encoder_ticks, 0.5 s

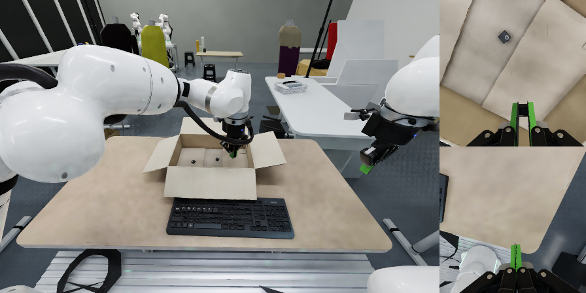R joints -1 -44 -9 -148 -6 104 -24, 314 -474 214, 0 0 -100, 34 -94 0, 0. L joints -45 34 1 -79 0 112 -75, 515 -89 94, 0 0 -100, 56 -83 0, 14. Camera -53 -23 574, 79 -1 -61, 0 -100 2
2035,1549,1947,359,1978,3233,1777,0,1540,2430,2055,1148,2043,3327,1195,14

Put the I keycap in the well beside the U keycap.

2035,1549,1947,359,1978,3233,1777,0,1556,2344,2016,1072,2067,3319,1415,0
